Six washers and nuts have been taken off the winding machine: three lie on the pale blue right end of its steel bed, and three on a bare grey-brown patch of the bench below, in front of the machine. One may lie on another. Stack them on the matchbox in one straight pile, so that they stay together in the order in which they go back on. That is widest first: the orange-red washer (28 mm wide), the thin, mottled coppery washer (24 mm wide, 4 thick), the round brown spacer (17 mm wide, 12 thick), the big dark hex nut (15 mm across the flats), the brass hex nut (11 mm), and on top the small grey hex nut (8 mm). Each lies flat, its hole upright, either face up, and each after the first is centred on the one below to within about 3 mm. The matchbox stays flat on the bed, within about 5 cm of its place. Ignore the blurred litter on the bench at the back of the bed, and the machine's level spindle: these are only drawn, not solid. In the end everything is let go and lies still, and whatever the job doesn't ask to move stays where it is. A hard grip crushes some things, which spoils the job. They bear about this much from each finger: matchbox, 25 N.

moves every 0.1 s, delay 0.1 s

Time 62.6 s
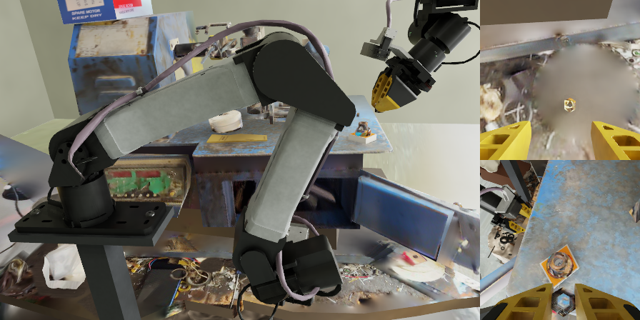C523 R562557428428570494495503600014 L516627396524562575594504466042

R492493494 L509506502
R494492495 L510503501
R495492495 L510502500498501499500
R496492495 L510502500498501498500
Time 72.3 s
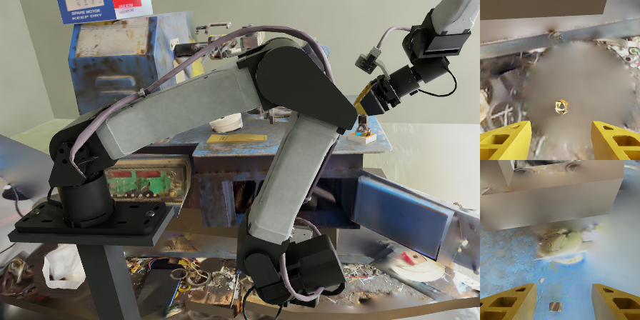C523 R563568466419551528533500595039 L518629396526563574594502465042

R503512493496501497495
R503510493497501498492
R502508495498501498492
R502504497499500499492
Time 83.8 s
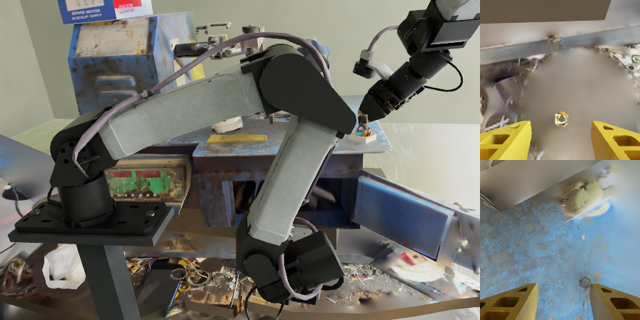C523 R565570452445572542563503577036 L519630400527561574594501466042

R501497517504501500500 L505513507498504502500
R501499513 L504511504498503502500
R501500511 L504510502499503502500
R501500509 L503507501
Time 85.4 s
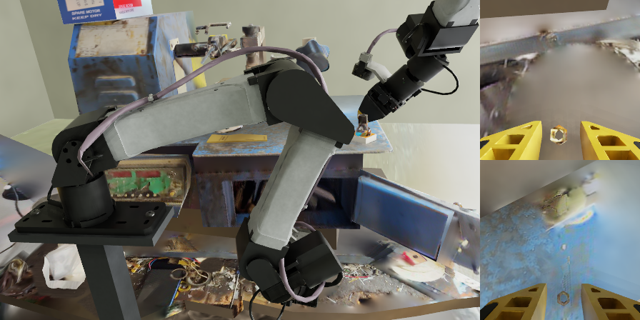C523 R565571457445570545564501577023 L520635402528563572593502462026

hold
R500500500500500500495 L499500500500500500495
R500500500500500500495 L499500500500500500495
R500500500500500500492 L499500500500500500492
R500500500500500500492 L499500500500500500492
R500500500500500500493 L499500500500500500492
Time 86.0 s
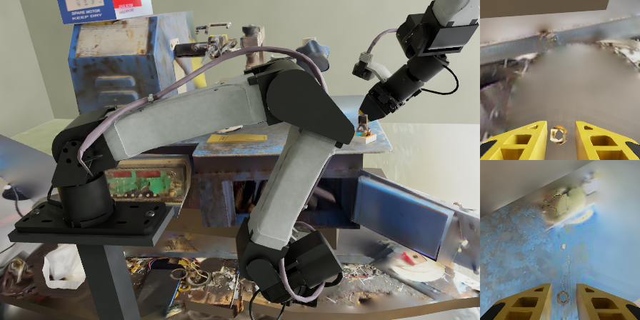C523 R565571457445570545564501577013 L520635402528563572593502462015

R500500500500500500495 L499500500500500500494
R499500500500500500495 L499500500500500500495
R499500500500500500495 L499500500500500500495
R500500500500500500495 L499500500500500500495
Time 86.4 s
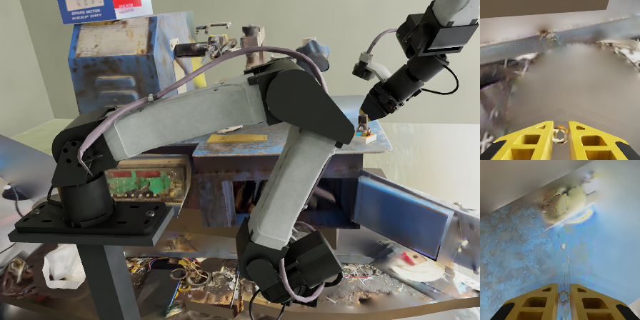C523 R565571457445570545564501577007 L520635402528563572593502462009

R500500500500500500495 L499500500500500500495
R500500500500500500506 L499500500500500500506
R499485502503500500500 L508486501500500498500
R499470505506500500500 L517473501501500495500
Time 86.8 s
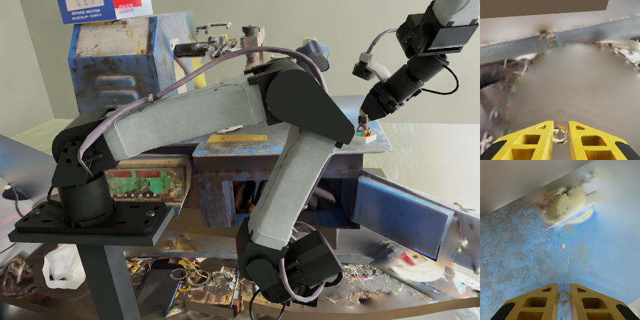C523 R565571457445570545564501577006 L520635402528563572593502462009

R500467504506499500500 L520460500501499494500
R500465504506499500500 L523451499501497494500
R501463505508496500500 L522447497501496495500
R503463505508494500500 L521446496501495494500
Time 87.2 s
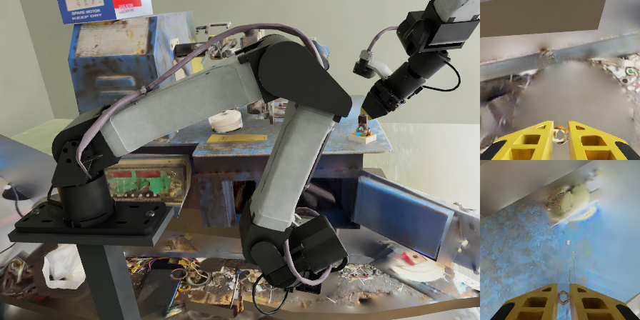C523 R566570455445572543564503577007 L522626402527564572593503463009

R504464505509492501500 L519446495502494493500
R503464505510490501500 L520445494502494493500
R501465503510488502500 L519444495502494493500
R499465502510488502500 L519447496502494492500
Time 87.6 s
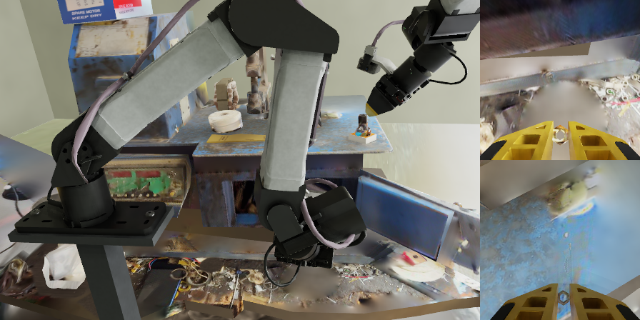C523 R568568454444573539561504579007 L525613402522564573595504468009

R500466502510487502500 L519447497502494492500
R500467501509486502500 L520447497502494493500
R500467503510487502500 L525447497503494492500
R500469503510487502500 L532443499503494489500
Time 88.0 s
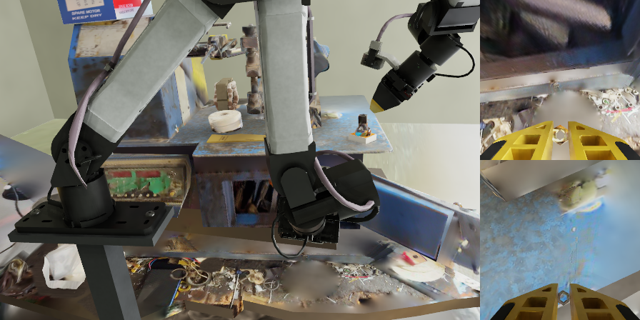C523 R570565452441573533554505584007 L526601401515565575596508473009

R500473500509486502500 L533442500503493489500
R501475501509487502500 L531444501503494490500
R501477501509487503500 L532443503503493490500
R501480500508487503500 L532443504503493491500
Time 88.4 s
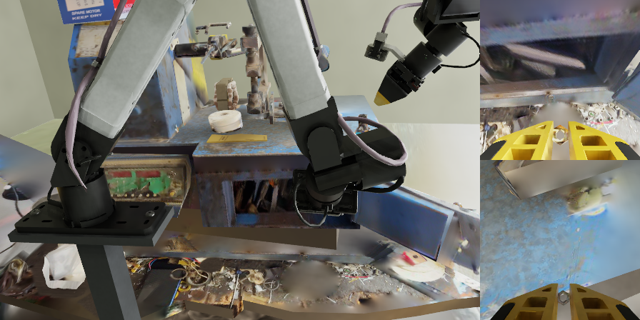C523 R571561451438573528545504589007 L532588402511564576597508479009

R500483500507487503500 L531444506503493490500
R501485499506487503500 L532443508503493489500
R501487498506486503500 L531442512503493490500
R502486499506487503500 L530444514503493490500
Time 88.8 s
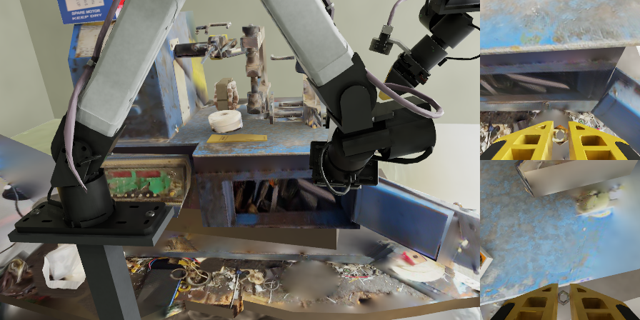C523 R573558449434573521535505594007 L540575403506564577598509485009

R502485500507487503500 L530444518503493490500
R502485500507487503500 L529444519503493491500
R502486500507488503500 L528447520502493492500
R502486500507490503500 L525455521502493493500
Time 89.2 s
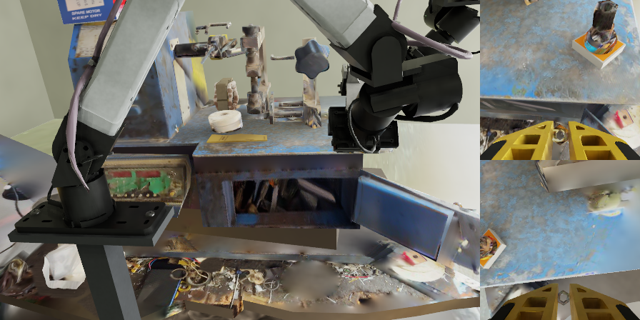C523 R575555448432572514525505597006 L548562409503563577599506492009

R501486500506491504500 L522465521502494495500
R501487500506493504500 L518476519502495497500
R500488501506494504500 L514482515501495498500
R500490501505495503500 L511484511501496498500
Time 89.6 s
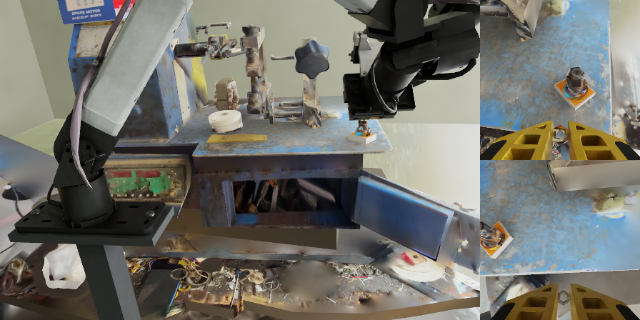C523 R576554447431572511520504598006 L553554415500563577600504497009

R500489501504496503500 L510487511501497497500
R500489501504496504500 L508490511501498497500
R500489501504497504500 L506493511
R500490501504497504500 L506495510
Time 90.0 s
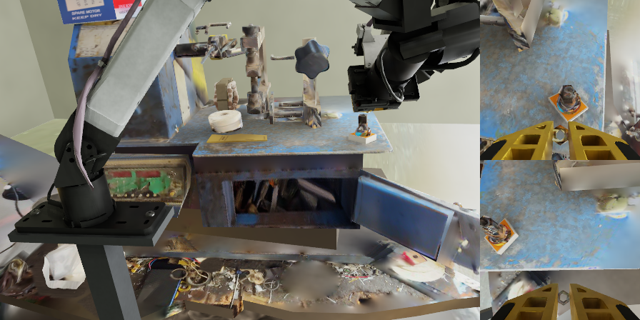C523 R577552446431572509518504598006 L555552418498563577600503500009

R499490501504497503500 L506495509501499500500
R500489501504497503500 L507494508
R500489501504497503500 L507494508
R499490502504497503500 L505493505
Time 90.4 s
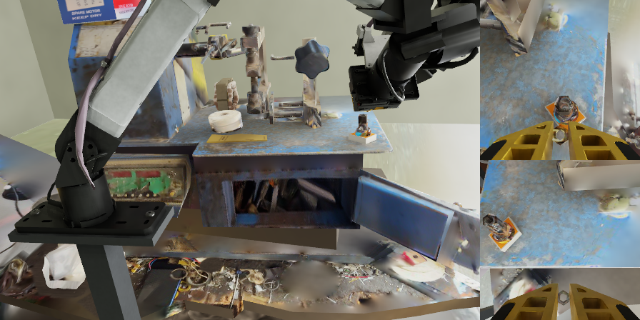C523 R578552445431572508516504599006 L556553421498563578600502501009

R498491503504498503500 L503493503
R498492503504498503500 L503493501
R498493503503498504500 L503493501
R498493503503498504500 L503493501
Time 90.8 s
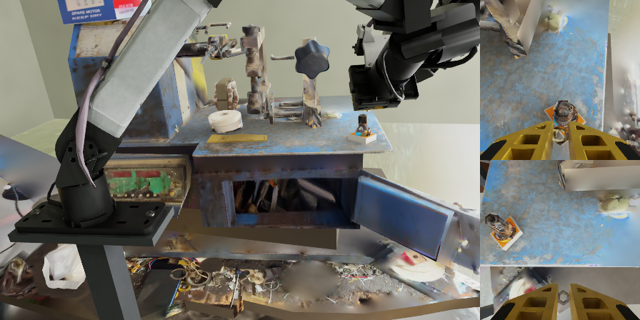C523 R578551445431572508515504599006 L556553422498563578600503501009

R498494503503499503500 L503493501
R498496501502499502500 L503494501
R498498500 L502496500
R499498500
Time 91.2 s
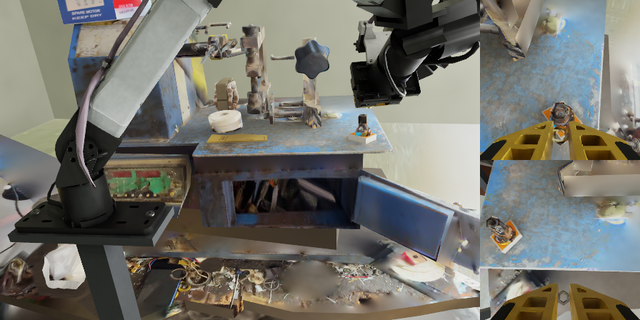C523 R578550446429570509514502599006 L557551422498563578600502501009

hold
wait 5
L500502506
L499505510
L498506510
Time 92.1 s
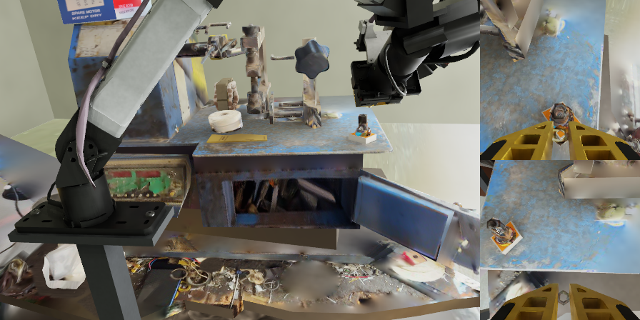C523 R577550446428569509514502599006 L557551422498563578600502501009

L497507510
L496509509
L496511508
L495512507
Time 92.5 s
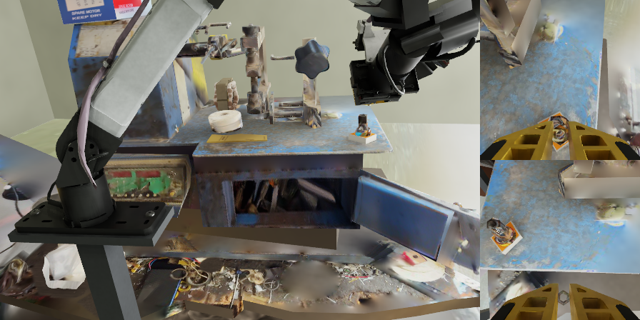C523 R577550446428569509514502599006 L558551425499562578600500501009

L494515505498500503500
L493518504498500503500
L494517503498500503500
L494515501498500503500
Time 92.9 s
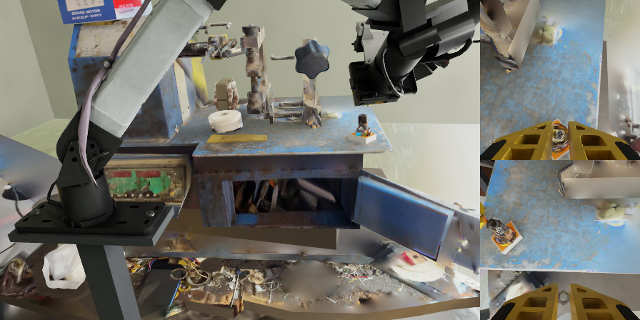C523 R577550446428569509514502599006 L558552427499562579600500501009

L494513500498500503500
L494511499
L494510499
L495509499
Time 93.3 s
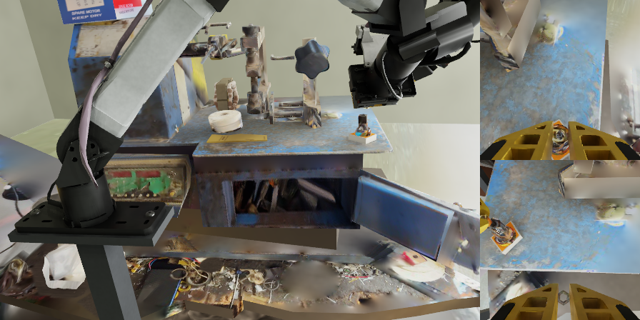C523 R577550446428569509514502599006 L558554428498562578600501501009

L495508499
L497506500
L498504500
hold
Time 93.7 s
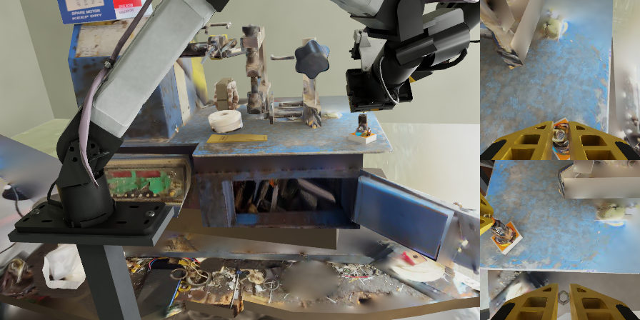C523 R577550446428569509514502599006 L556556428497563578600503502009

hold
hold
hold
hold
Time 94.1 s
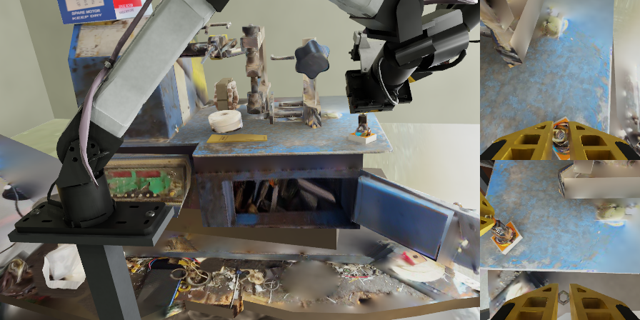C523 R577550446428569509514502599006 L556556428497563577600503501009

L501501500
L501503500
L501503500
L500503499
L500502499
L500502499
L500502500
L500502500
L500502499
L500502500
L500502500
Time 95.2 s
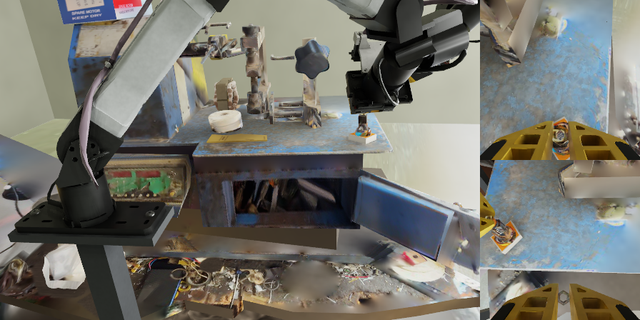C523 R577550446428569509514502599006 L557556428497563578600503501009

hold
hold
hold
hold
L500499500500500500529
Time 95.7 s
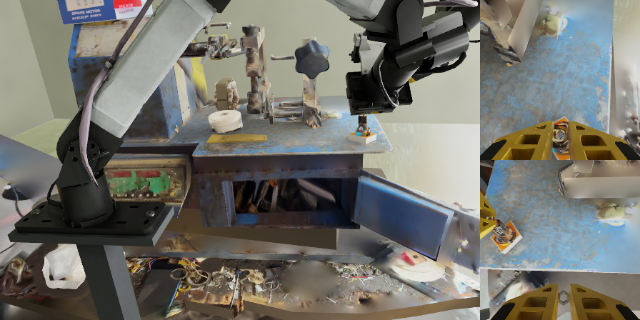C523 R577550446428569509514502599006 L556557428497563577600503501009

L500500500500500500529
L500500500500500500515
L500500500
L500500500
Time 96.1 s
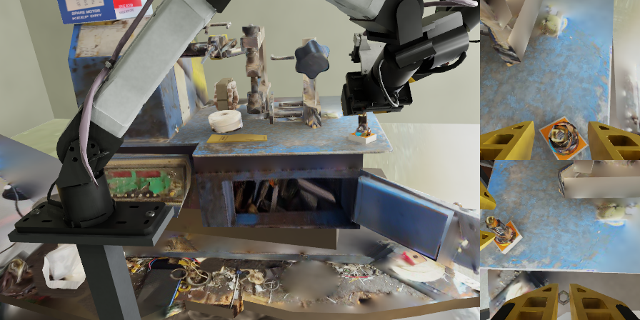C523 R577550446428569509514502599006 L556557428497563577600503501037

hold
L501484500501500497514
L502469500502500495514
L502465500502500494506
L503458497502500494500
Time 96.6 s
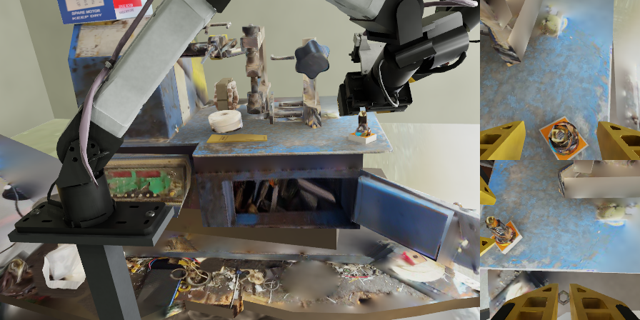C523 R577550446428569509514502599006 L556557428497563577600503501051

L504450493502500493500
L506459482502500491500
L506472472503500489500
L505482466503500490500
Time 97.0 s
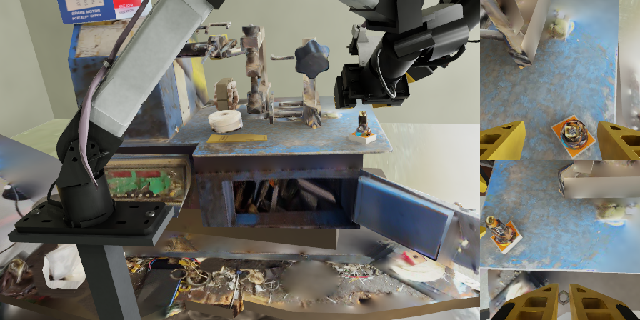C523 R577550446428569509514502599006 L555553426495564577600505502051

R495499494 L494496466502500493495
R490499488 L486503471502498495495
R486500482 L482504474502498495492
R480503474497501501500 L481502477503498493492
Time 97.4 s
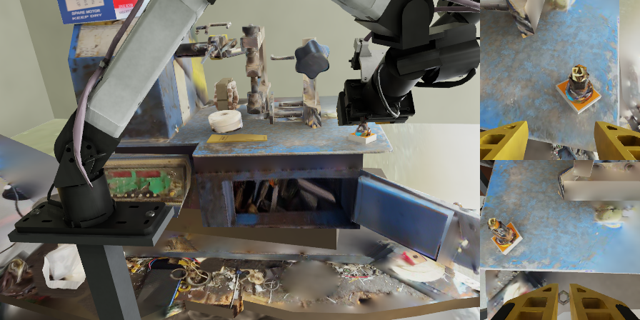C523 R577548445429569511514499599006 L552559415496564576600506500045

R474506469495500501500 L478501480503499493494
R473507465494501501500 L475501483503498493500
R474507467495501500500 L475500485503499494500
R477508469494501500500 L478498486503499494500
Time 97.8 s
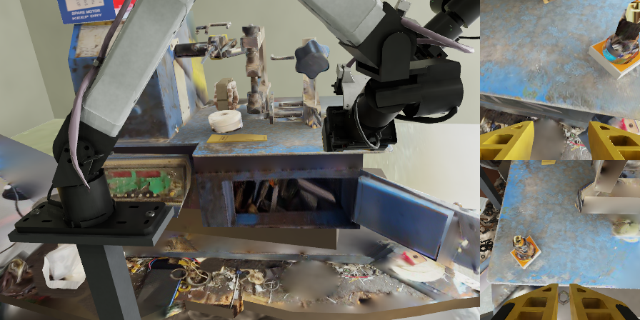C523 R570546437429569512514497599006 L542567408495564576600507501038

R480509473494501500500 L482495487503499494500
R483511477494502500500 L487492489503499494500
R488512482494502500500 L493489492503499493500
R489513486494501500500 L497488493503500493500
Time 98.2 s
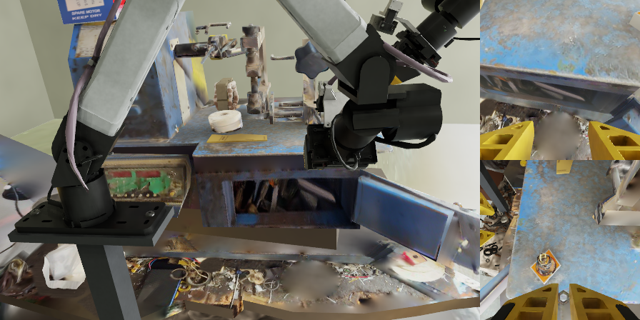C523 R564546430429569512514497599006 L534572404493564576600508502038

R490515489494501500500 L498487493503500493500
R490516489494500500500 L498487492502500494500
R491516489495500500500 L500487493502500494500
R492515490495500500500 L500487493502500494500
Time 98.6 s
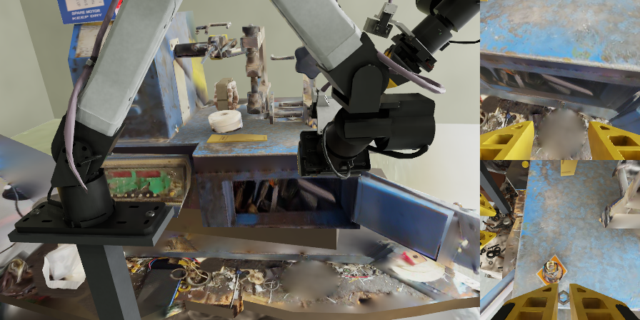C523 R562547429429569512514498599006 L531573403493564577600508502038

R492515489495501500500 L500488493502500494500
R491514490496501500500 L500488492502500494500
R493513490495500500500 L502487494502500494500
R495512490495500500500 L504486496502500493500
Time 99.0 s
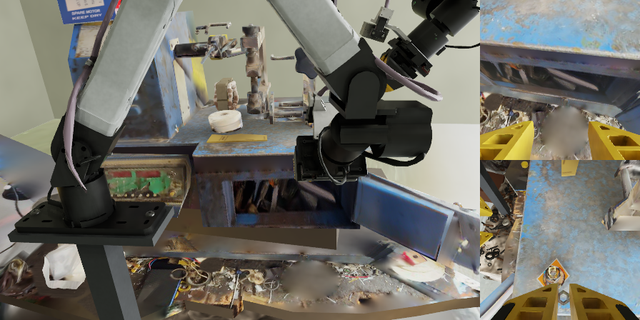C523 R560548429429569512515498599006 L529575401493564577600509502038

R497511491495500500500 L504485497502500494500
R497511491495500500500 L505485498502500494500
R497511492496500500500 L505484498502501494500
R497511492496500500500 L505484498502501494500
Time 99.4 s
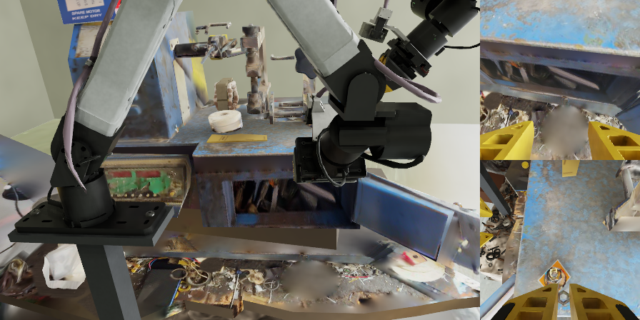C523 R560549428429569512515499599006 L529574401494564577600507502038

R497509493496500500500 L505486498502501495500
R498506496 L503492499502500497500
R499504498 L500498500
R500504499
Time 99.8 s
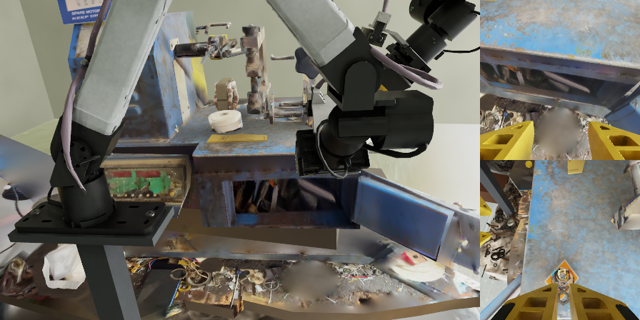C523 R559550427429569510515501599006 L531571401497563578600503502038

R500504499
R500504499
R500503499
R500503500
R500503500
R500502500
R500502500
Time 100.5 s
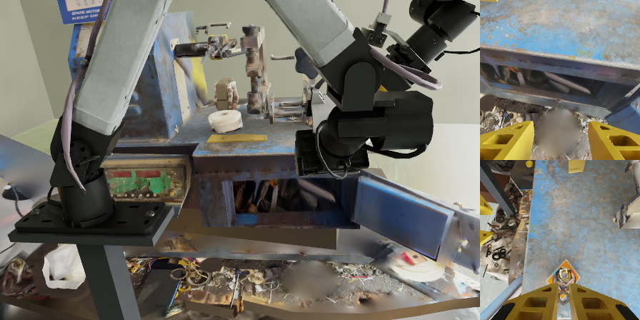C523 R559551426429569510515502599006 L530571401497562578600503502038

hold
hold
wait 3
R496503501
R492506502
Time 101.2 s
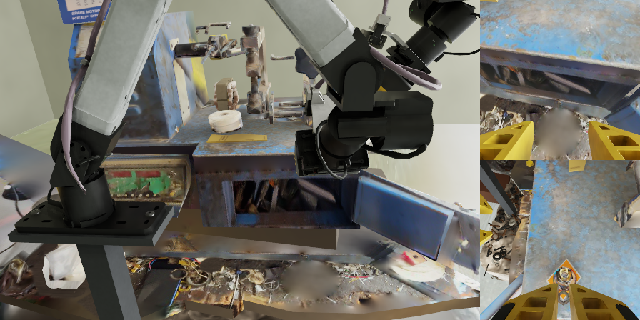C523 R559551427429569509515502599006 L530571401497562578600503502038

R491507502
R492508500
R496505500
R497506499
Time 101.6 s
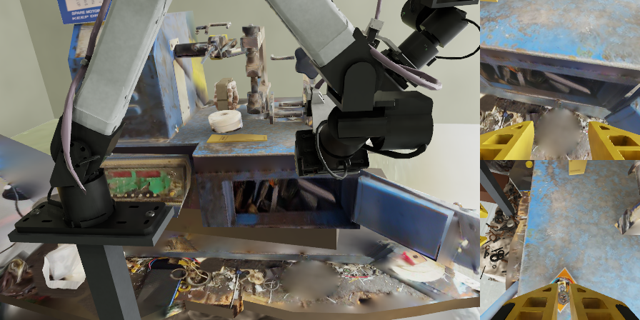C523 R556553427428569509514501599006 L530571401497562578600503502038

R498507500
R497509500
R497509499
R499506499
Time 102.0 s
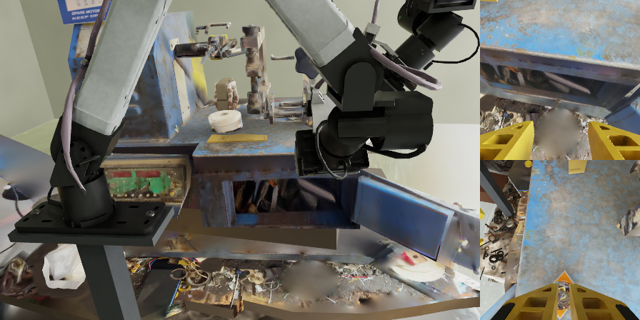C523 R555555428428569509514501599006 L530571401497562578600503502038

R500503499
hold
hold
R501503500
R500504500
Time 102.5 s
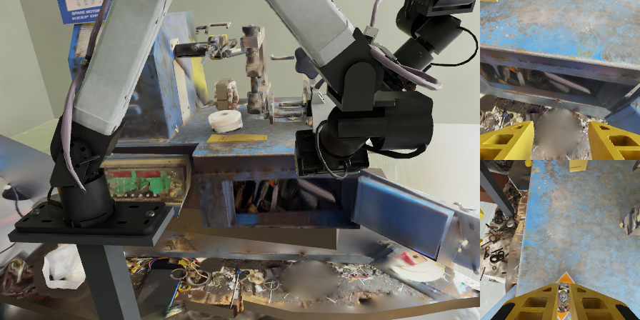C523 R555556427429569509515502599006 L530571401497562578600503502038

R500504500
R500503499
hold
hold
